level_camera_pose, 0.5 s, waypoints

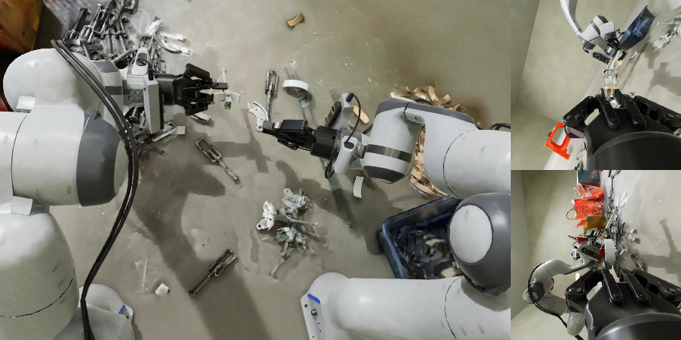R 202 878 311, -95 15 26, 13 99 -8, 21. L 91 892 400, 100 0 4, 2 86 -50, 31. Camera 1047, 19 96 22, 98 -19 0
R550719328405515526513599492021 L523723350600500504502586450031

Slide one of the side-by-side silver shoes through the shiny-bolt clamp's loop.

R544713325404508528501597475000 L523723350600500504502586450000
